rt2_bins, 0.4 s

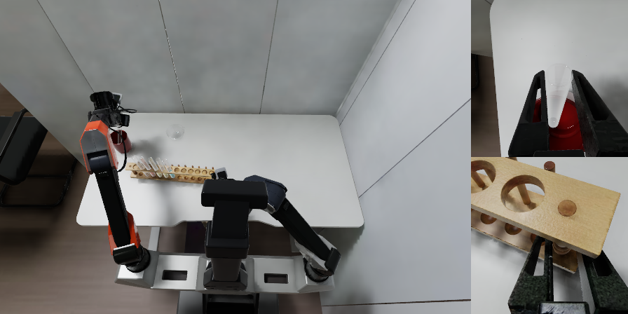R 331 58 44, 80 32 -50, 37 -93 -1, 16. L 548 503 141, 61 18 -77, 1 -98 -21, 20. Camera -153 -19 1041, 51 1 -86, 4 -100 2

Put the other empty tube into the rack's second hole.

0 128 128 128 128 128 128 240 127 129 137 124 122 127 248
